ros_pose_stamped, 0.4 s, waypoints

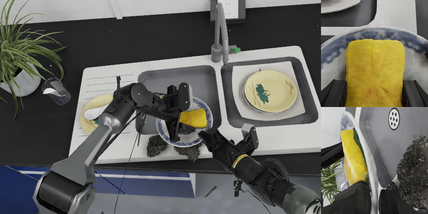R 306 -1 155, 67 63 -40, -28 -29 -92, 5. L 363 44 161, 12 -59 -80, -99 -9 -8, 45. Camera 19 -8 855, 48 17 -86, 7 -98 -16
right_pose: {position: {x: 0.3060, y: -0.0007, z: 0.1547}, orientation: {x: -0.771, y: 0.325, z: -0.222, w: 0.501}}
right_gripper: {position: 0.0052}
left_pose: {position: {x: 0.3633, y: 0.0443, z: 0.1606}, orientation: {x: 0.691, y: -0.651, z: 0.256, w: 0.183}}
left_gripper: {position: 0.0451}

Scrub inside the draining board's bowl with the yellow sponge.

right_pose: {position: {x: 0.3079, y: 0.0014, z: 0.1627}, orientation: {x: -0.763, y: 0.322, z: -0.226, w: 0.512}}
right_gripper: {position: 0.0000}
left_pose: {position: {x: 0.3549, y: 0.0888, z: 0.1606}, orientation: {x: 0.690, y: -0.655, z: 0.222, w: 0.214}}
left_gripper: {position: 0.0412}
